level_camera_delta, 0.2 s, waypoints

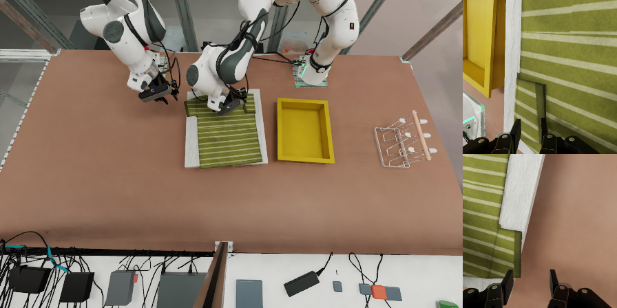R -285 730 519, 18 98 1, -94 17 -28, 49. L 57 786 548, 55 80 24, -79 59 -15, 28. Camera 936, 0 95 32, 100 0 0

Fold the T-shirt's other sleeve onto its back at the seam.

R500500500500500500501 L500499500500500501501
